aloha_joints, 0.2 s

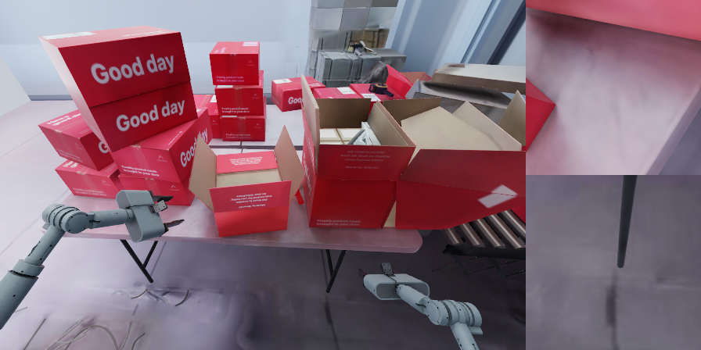R joints 103 -76 -86 -91 17 51 -5, 532 -404 55, 68 0 -73, 1 -100 0, 88. L joints -114 -68 105 -106 148 -62 -133, 658 320 265, 68 -36 -65, -72 -49 -49, 88. Base. Head 0 40. Camera 122 0 872, 77 0 -64, 0 -100 -1
[-1.995, -1.182, 1.827, -1.854, 2.576, -1.085, -2.322, 1.00, 1.794, -1.327, -1.501, -1.594, 0.302, 0.883, -0.094, 1.00, 0.000, 0.000, 0.000, 0.000, 0.692]

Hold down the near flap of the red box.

[-1.995, -1.182, 1.827, -1.854, 2.576, -1.085, -2.322, 1.00, 1.767, -1.325, -1.497, -1.618, 0.303, 0.881, -0.090, 1.00, 0.010, -0.001, 0.000, 0.000, 0.692]
